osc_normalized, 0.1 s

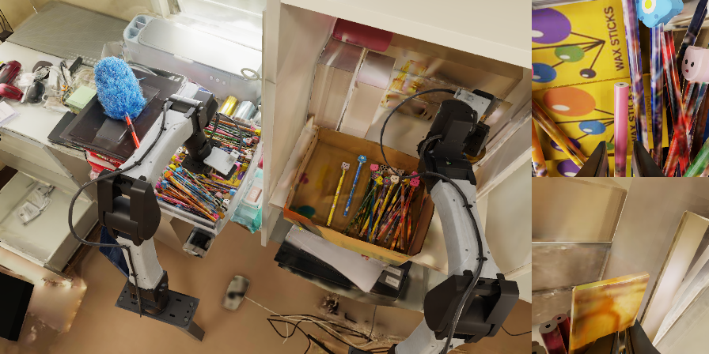R 531 -341 365, 77 -62 -18, -56 -77 30, 6. L 339 268 159, -1 -16 -99, -98 17 -2, 17. Camera -97 -2 962, 50 13 -86, 28 -96 2

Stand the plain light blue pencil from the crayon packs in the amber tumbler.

[0.000, 0.000, 0.000, 0.010, -0.001, -0.007, 1.00, 0.002, 0.000, 0.002, 0.000, 0.000, 0.000, 0.64]
